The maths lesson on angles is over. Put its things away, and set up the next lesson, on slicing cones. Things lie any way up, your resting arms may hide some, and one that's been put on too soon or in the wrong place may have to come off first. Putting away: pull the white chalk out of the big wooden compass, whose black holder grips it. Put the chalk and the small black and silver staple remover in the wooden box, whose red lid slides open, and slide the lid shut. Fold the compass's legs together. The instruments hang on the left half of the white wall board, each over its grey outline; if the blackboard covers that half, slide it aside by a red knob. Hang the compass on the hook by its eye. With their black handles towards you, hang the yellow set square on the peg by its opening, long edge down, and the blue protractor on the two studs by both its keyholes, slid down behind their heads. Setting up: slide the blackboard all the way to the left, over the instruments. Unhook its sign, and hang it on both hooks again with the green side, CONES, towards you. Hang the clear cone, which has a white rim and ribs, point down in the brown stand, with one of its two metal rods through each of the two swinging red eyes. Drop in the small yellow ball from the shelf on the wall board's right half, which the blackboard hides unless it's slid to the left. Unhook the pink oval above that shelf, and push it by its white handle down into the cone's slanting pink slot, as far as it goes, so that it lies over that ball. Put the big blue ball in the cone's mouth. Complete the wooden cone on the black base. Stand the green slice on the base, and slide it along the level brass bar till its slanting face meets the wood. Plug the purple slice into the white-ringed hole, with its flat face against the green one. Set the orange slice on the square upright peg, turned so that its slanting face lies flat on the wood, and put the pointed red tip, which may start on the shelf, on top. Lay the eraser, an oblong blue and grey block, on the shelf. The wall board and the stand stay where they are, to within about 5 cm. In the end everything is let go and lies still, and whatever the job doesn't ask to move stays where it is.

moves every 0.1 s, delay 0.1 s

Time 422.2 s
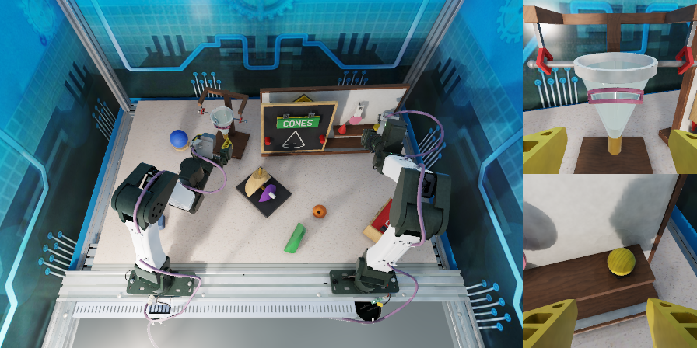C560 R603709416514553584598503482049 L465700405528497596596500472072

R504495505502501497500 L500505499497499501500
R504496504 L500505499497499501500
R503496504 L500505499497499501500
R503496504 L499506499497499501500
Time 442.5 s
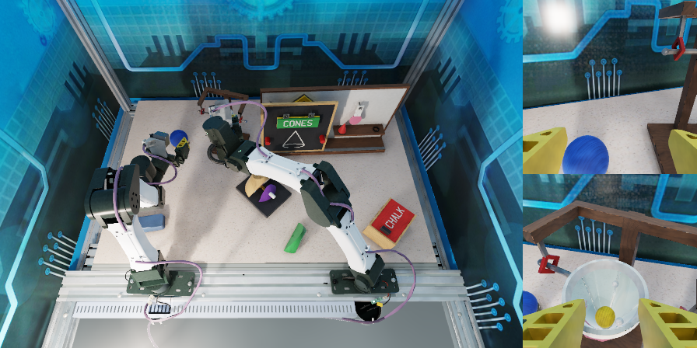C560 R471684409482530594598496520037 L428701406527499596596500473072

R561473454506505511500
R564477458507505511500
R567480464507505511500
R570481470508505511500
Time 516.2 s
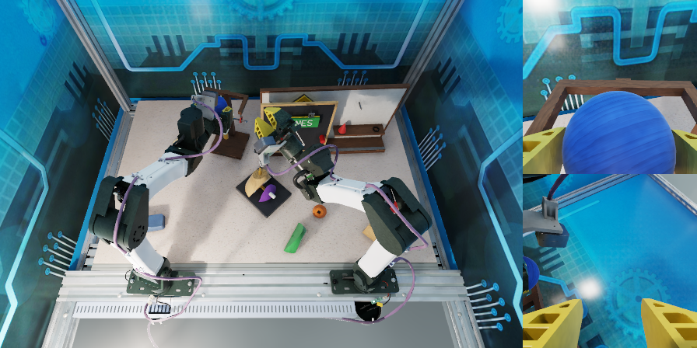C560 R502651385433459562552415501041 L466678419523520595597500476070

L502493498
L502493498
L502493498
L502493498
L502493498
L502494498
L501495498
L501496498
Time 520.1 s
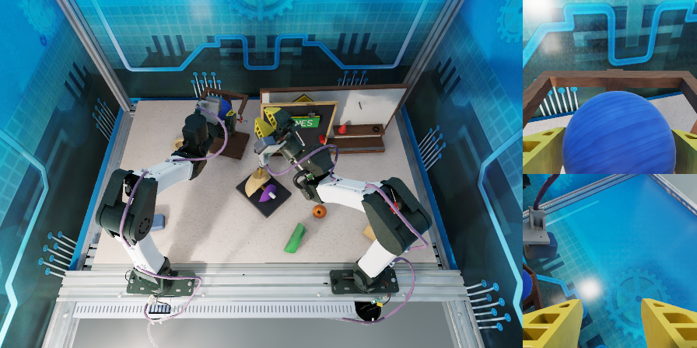C560 R502651385433459562552415501041 L469683420525515595597500474070

L499515504497499501500
L499515503497499501500
L499515504497499501500
L499516504497499501500
L499515504497499501500
L499516504497499501500
L499515503497499501500
L499516503497499501500
L499516503496499501500
L499515504496499501500
L499515504497499501500
L499515504497499501500
L499515504497499501500
L499515504496499501500
L499515504496499501500
L499513503497499501500
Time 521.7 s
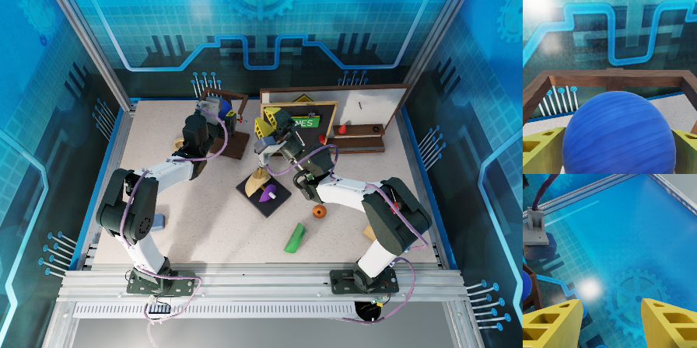C560 R502651385433459562552415501041 L469684420525515595597500474070

L499510503
L499510503
L499510502
L499509503
L499509502
R499507505492499497500 L499510502497499501514
R498513509484498493500 L499510502497499501510
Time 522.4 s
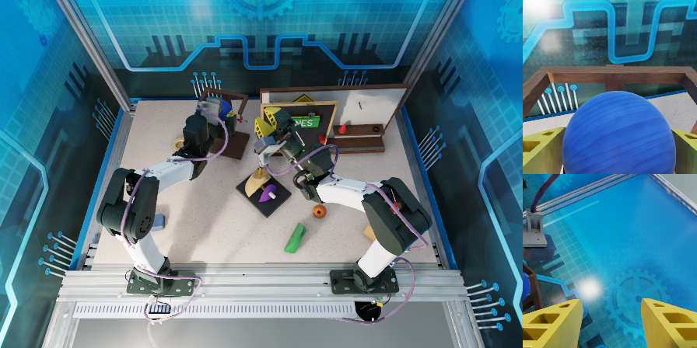C560 R502651385433460562552415501041 L469684420525516595597500474072

R508497506480498494540 L496507496496499501505
R521475500479498497540 L494506489495499502500
R534453492479499500532 L489507478493498503500
R539445487478499501512 L485505468493497503500
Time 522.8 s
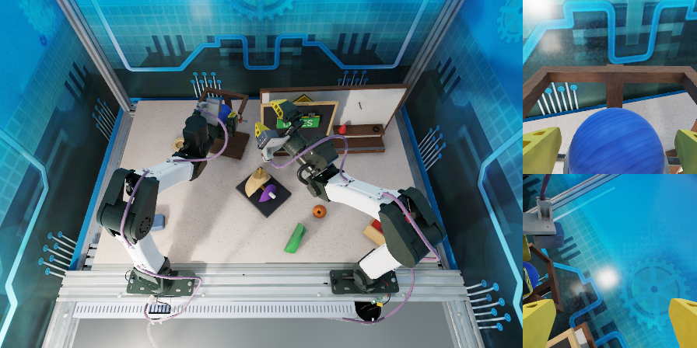C560 R504651387430473566547413513080 L469684420525516595597500474080

R536452486478499501506 L485502463492497504500
R532463488478498500500 L486504463492498505500
R521490492476497498500 L491506472489499510500
R514508495474497496500 L494508481487499513500
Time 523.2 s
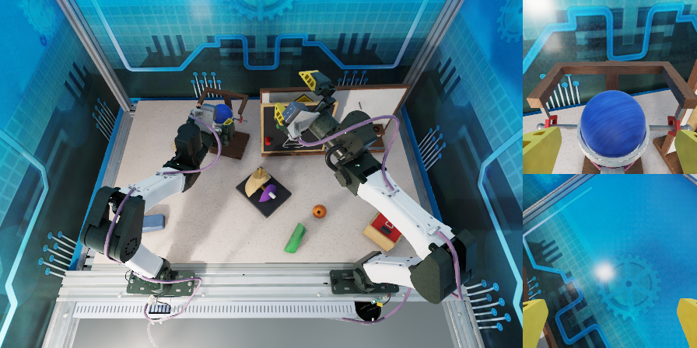C560 R519623382433477571552417522092 L467680408527516595596500473080

R511520491470496495500 L500507482483502521495
R514521486467495495500 L503501479482504526495
R525509474466496498500 L509488475483508531491
R534498463466497500500 L512484471484511534491
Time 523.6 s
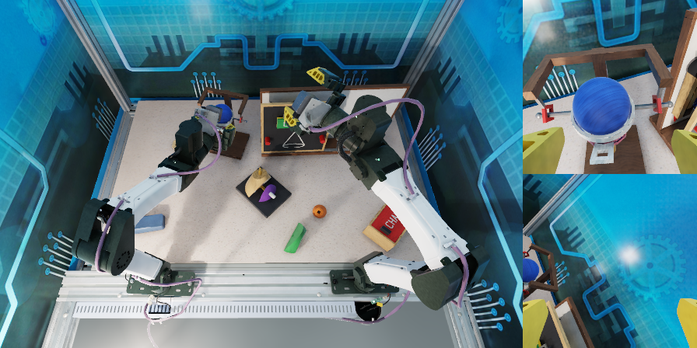C560 R525625381431499573547423543092 L470678403529530591594510467074

R536504453466498501500 L513494469483513537491
R533515448465498501500 L511507467482515539491
R525541447463498501500 L508520465480516540491
R519557450463498500500 L507528466480517541491
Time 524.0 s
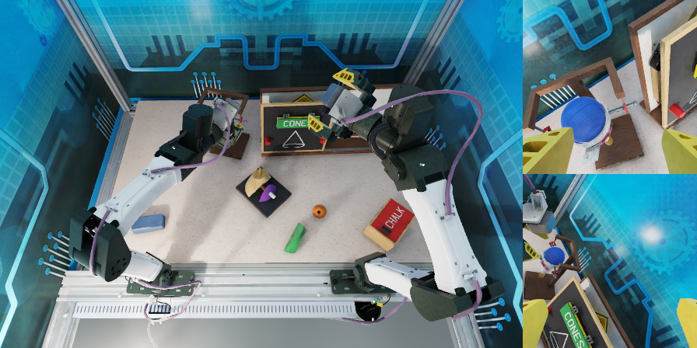C560 R537620369433516572548436560092 L479668396534544583581531451060

R513568453465498500500 L508536468480518542491
R510574456468498500500 L507541468480519542491
R505579459470498501500 L506540467481520542491
R502577461473498501500 L504536467483521541491
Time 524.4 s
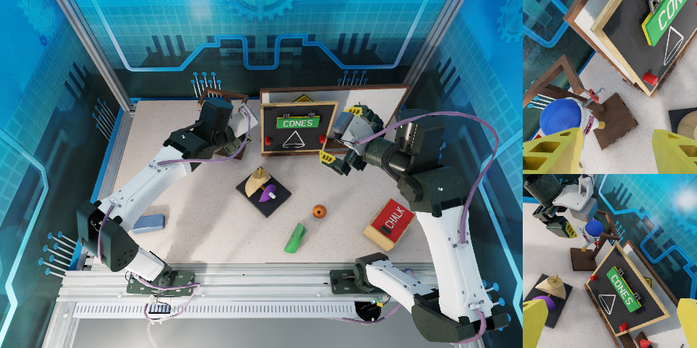C560 R543636355433537565548455575092 L488672389533564569557545431047

R500574463475499501500 L503533467484522540491
R500571465478499502500 L501531467484523539493
R500572468479501501500 L500531467484524539500
R501573470480502501500 L500530467484524539500
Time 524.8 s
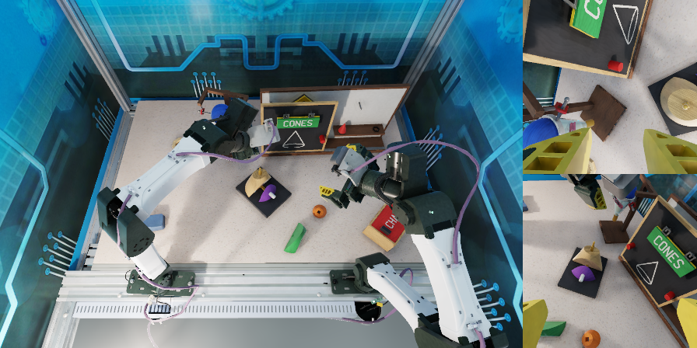C560 R546659344434550556548472583092 L497677382527579555524549416036

R500571470482503501500 L499531467485525539500
R500571472483504500500 L498532467485526539500
R498571473484503500500 L497535467485527538500
R498568476485503501500 L497536468485527538500
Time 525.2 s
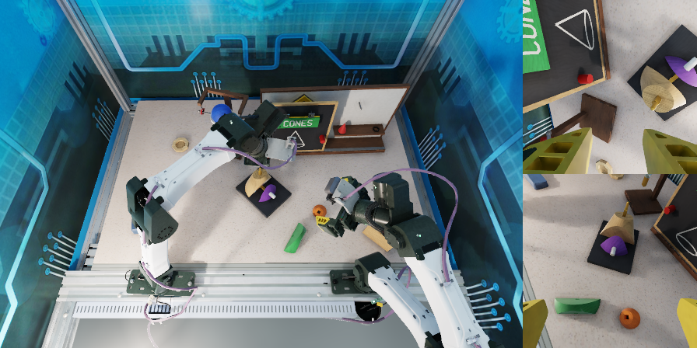C560 R545681333434559546548486587092 L506682376518589541489544411036

R496559482490503502500 L497541470486527537500
R493549488494503503500 L497545471487526536500
R489540495496501502500 L493546473487523533500
R488535501497502502500 L490545476488520531500
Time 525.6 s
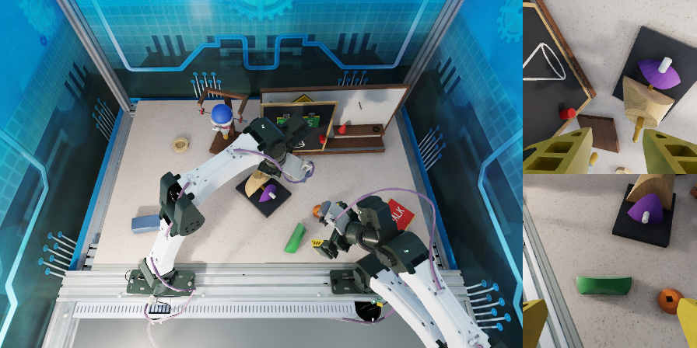C560 R544701324433565536546497589092 L516693370507595531457531415036

R491527505498502501500 L485536481490516527500
R493520506 L482529485492513523500
R495509507501503501500 L484530487494512521500
R496505505 L489535489495512520500
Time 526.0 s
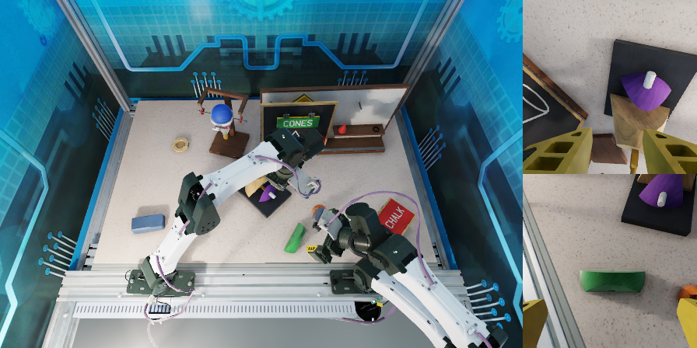C560 R542710323433567533545501589092 L520703366499597525441519422036

R498503505 L485543490494510520500
R499504504 L478549493493507520500
R499504503 L471542494494504518500
R500505503 L469533495494502517500
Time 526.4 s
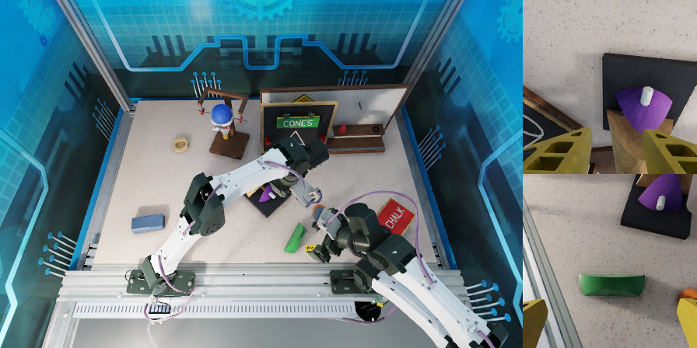C560 R541710324433566534546500589092 L522713364494597522433513427036

R500505503 L473521496496502515500
R499505503 L476511497497502513500
R499505503 L475510496496501513500
R499505503 L474510495496501514500
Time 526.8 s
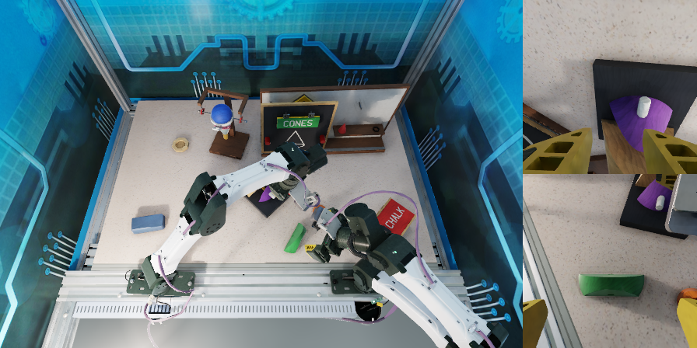C560 R541710324433566534546500589092 L521717364493597522432511427036

R500505502 L473509494496501514500
R500505502 L473509494496501514500
R500505502 L473509494495501514500
R500504502 L473508494496501514500
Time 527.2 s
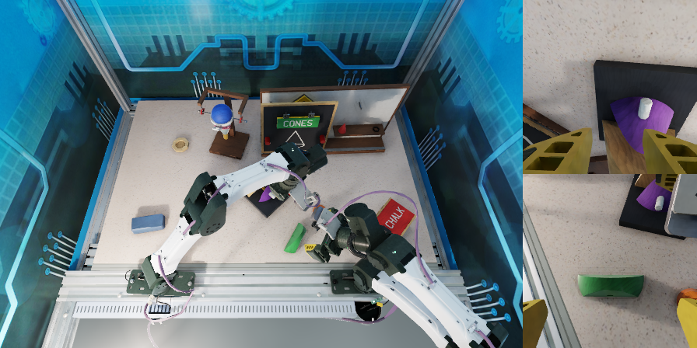C560 R541710324433566535546500589092 L521718364493597522432512427036

R500504501 L473508494496501514500
R500505501 L473508494496501514500
R500505501 L472508494495501514500
R500505501 L472508494495501514500
R500504501 L473508494495500514500
R500504501 L473508493495500514500
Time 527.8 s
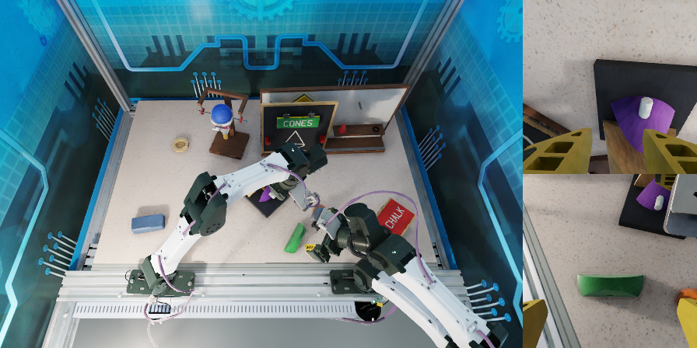C560 R541710324433566535546500589092 L521718364493597523432512428036

R500504501 L473508493495500513500
R500504501 L474508493495500513500
R500504501 L474508493495500513500
R500503501 L475507493495500513500
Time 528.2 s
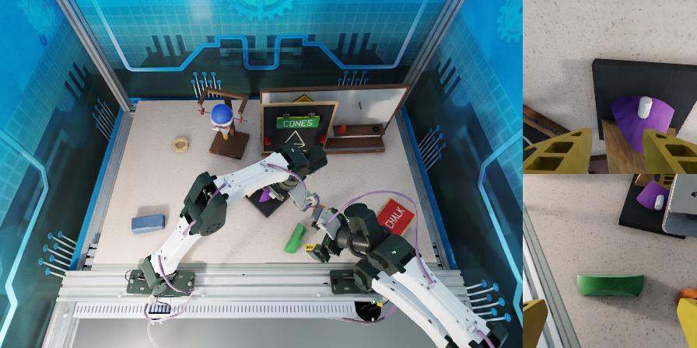C560 R541711324433566535546500589092 L521718364492597523431511428036

L475506493495500513500
L475506493495500513500
L475506493495500513500
L475507493495500513500
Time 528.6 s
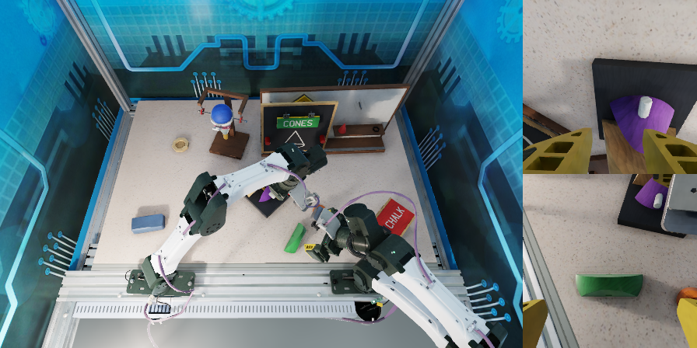C560 R541711325433566535547500588092 L521718364492597523431511428036

L475507493495500513500
L476506493495500512500
L477506493495500511500
L477507493495500511500
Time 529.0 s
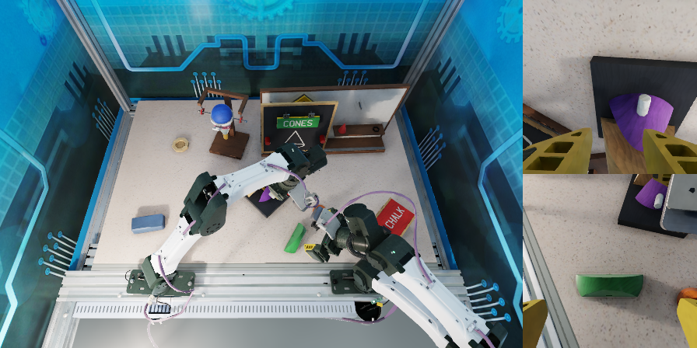C560 R541711324433566535547500588092 L520718364491597523431511428036

L477507493494500511500
L477507493494500511500
L477507493494500511500
L477507493495500511500
L477506493495499511500
L479506493495499511500
L480506492495499510500
L481506493495499510500
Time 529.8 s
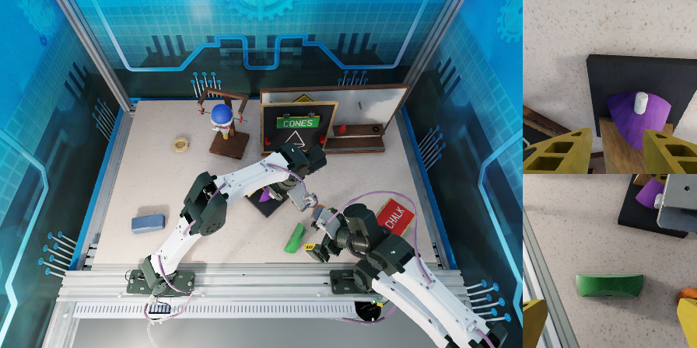C560 R541711324433566535547500588092 L519718364489597522431509428036

L482504494496499509500
L482504494496499509500
L483503494496499508500
L483503494496499508500
L483503494496499508500
L483503494496499508500
L483503494496499508500
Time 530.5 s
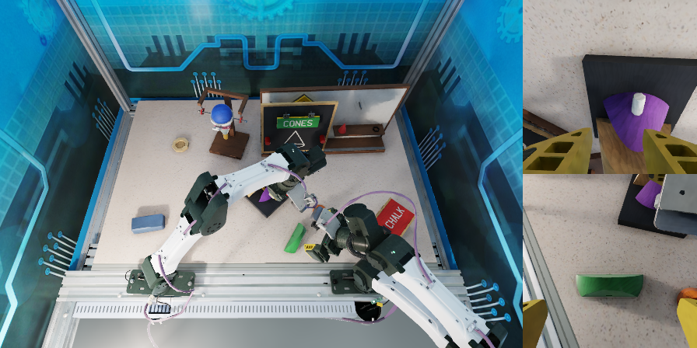C560 R541711324433566535547500588092 L519719364488597522431508428036

L484503494496499507500
L487502495497500506500
L491501496498500504500
L494501497498500503500
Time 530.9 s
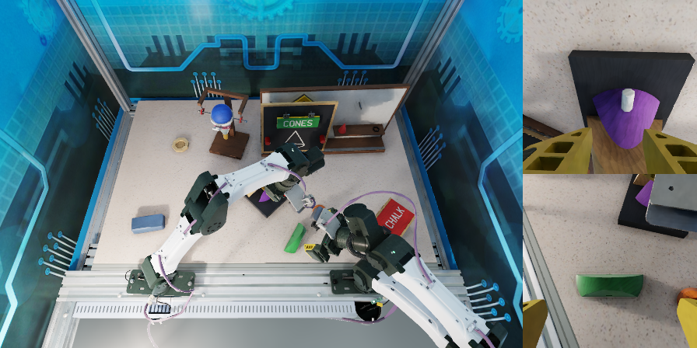C560 R541711324433566535547500588092 L516719363484597520431504428036

L494501497498500503500
L495501497499500503500
L495501497
L496500498
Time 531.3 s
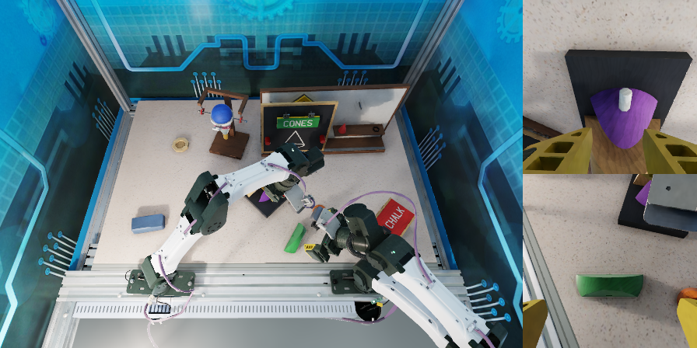C560 R541711324433566535547500588092 L516719363483597519431503428036

L496500497
L496500497
L496500497
L499507501500500501500
L501514504501501499500
L498522504500501500500
L496526504
L497521505501501499500
L499516505501501499500
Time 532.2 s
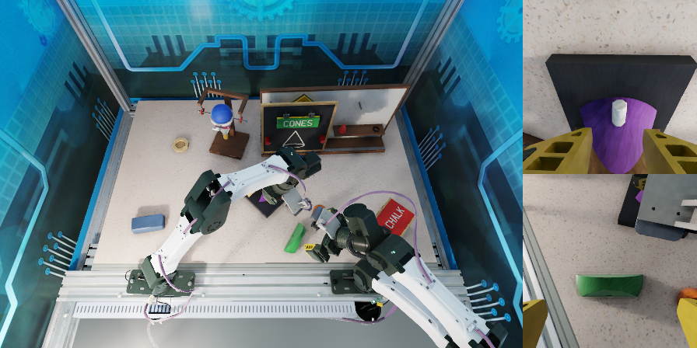C560 R541711324433566535547500588092 L513726363481596518431499428036

L502510505
L502508505
L500510503
L499509503
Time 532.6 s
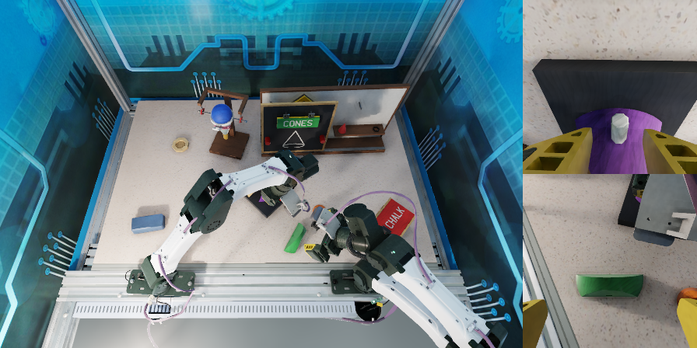C560 R541711324433566535547500588092 L512730364481596518431500428036

L499508503
L498507502501500500500
L498506502
L500503502
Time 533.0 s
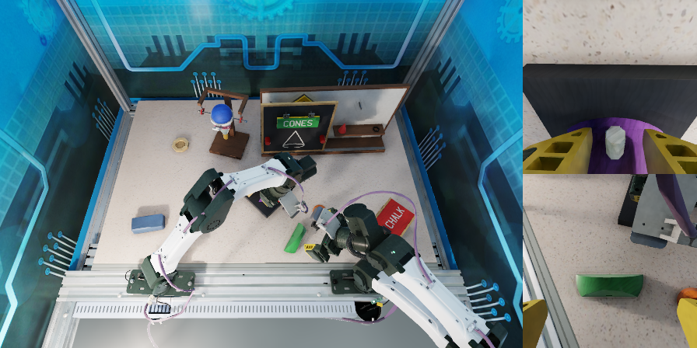C560 R541711324433566535547500588092 L511733364480596518431499428036

L500503501
L500502501
L499502501
L499502500
L499502500
hold
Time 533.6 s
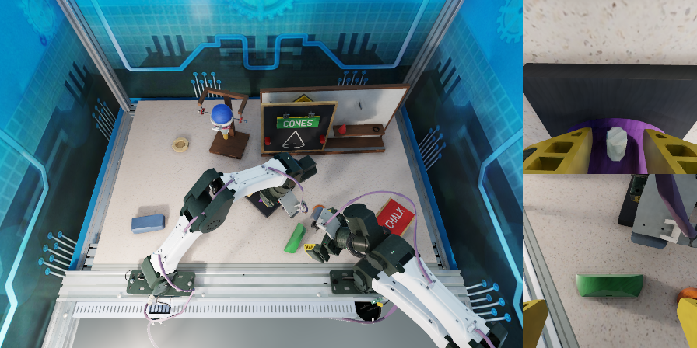C560 R541711324433566535547500588092 L511733364480596518431500428036

hold
L500501501500501499493
L500500501500501499493
L501499501500500499486
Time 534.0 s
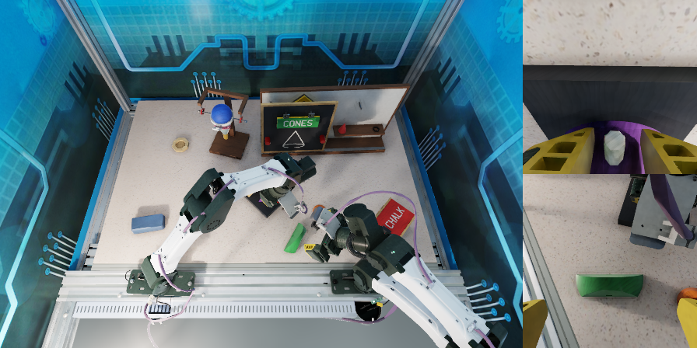C560 R541711324433566535547500588092 L511734364480596518431499428031

L501498501500500499486
L501498500500500499486
L499498500500500500489
L499498500500500500492
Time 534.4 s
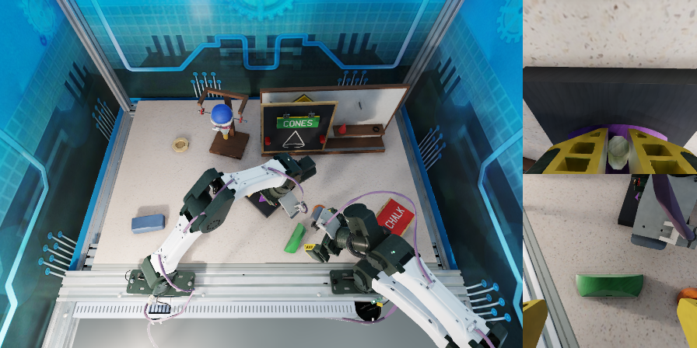C560 R541711324433566535547500588092 L512734364481597518431500428013

L499498500500500500493
L499498500500500500495
L499498500500500500495
L499498500
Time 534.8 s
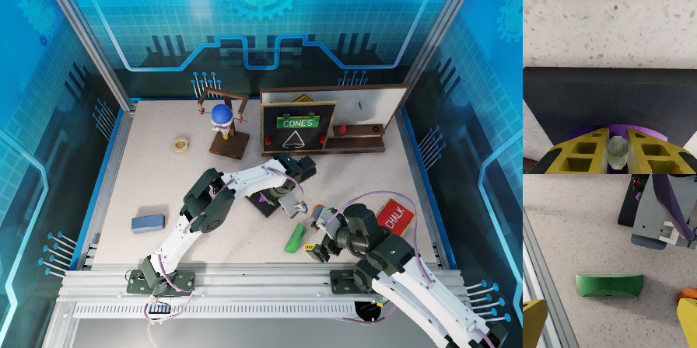C560 R541711324433566535547500588092 L512734364481597518431500428012

L499498500
L499498500
L499498500
L499498500
L499498500
L499498500
hold
L499498500
L499498500
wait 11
L500496500
L500493500501500499490
L499487499
L498482499
L500475498502500498490
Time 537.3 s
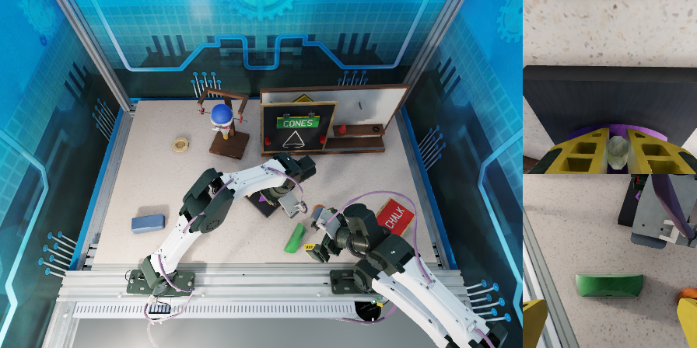C560 R541711324433566535547500588092 L512734364481597518431500428012

L503471497
L501466493
L500462490503500498490
R499498502501501500500 L492460483503500497490
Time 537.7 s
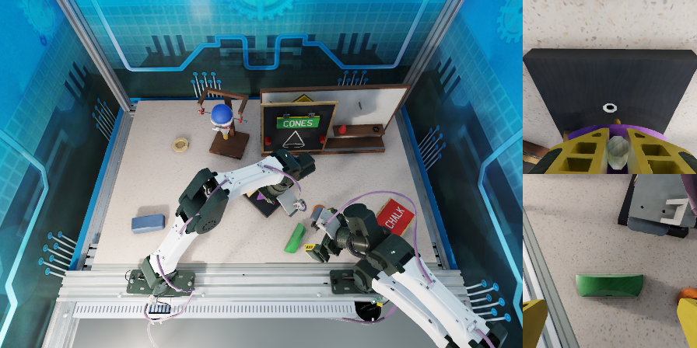C560 R541711324433566535547500588092 L510727363481597518431500428012

R499497504502501501500 L486460478502500497490
R499495506502502502500 L478466473
R499495507502503502500 L485480479
R496496509503503503500 L485484478
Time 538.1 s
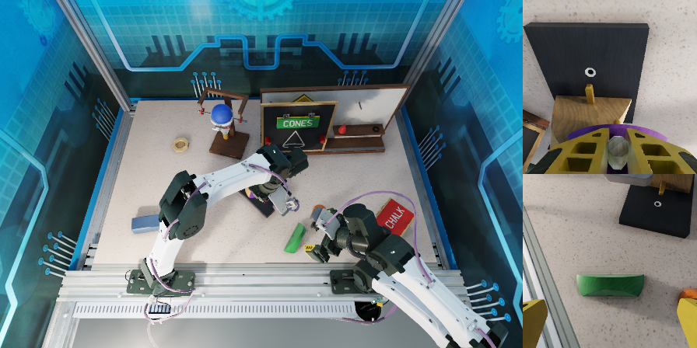C560 R541711324433566535546500589092 L503714359484597520431503428012

R493498511504503504500 L482483477
R491500512505504505500 L477478473
R491499510504503504500 L484478478501499500490
R489503509503502504500 L484478478
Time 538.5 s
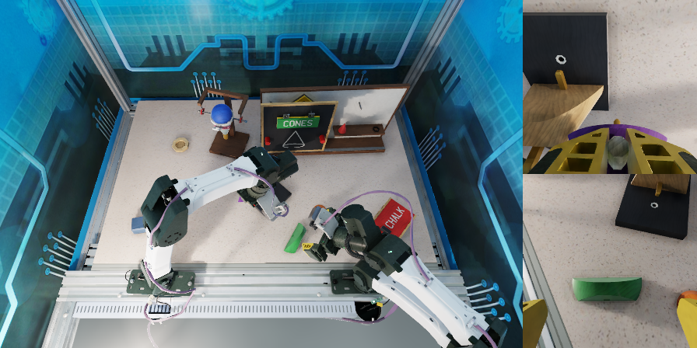C560 R540713326433565537548499588092 L495709352483597519431502428012

R488509508502502503500 L482482476
R486517506501501503500 L475482472499498501490
R488511505502501503500 L482483477
R489505508503502504500 L481483478
